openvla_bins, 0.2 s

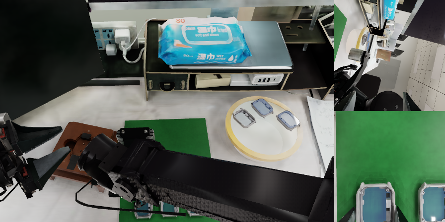R -58 150 615, -2 21 98, 100 -2 3, 37. L -182 55 485, 84 -37 40, -3 -76 -65, 48. Camera 604, 0 -60 -80

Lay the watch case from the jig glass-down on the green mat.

128 129 129 127 129 128 74 128 128 128 128 128 128 140
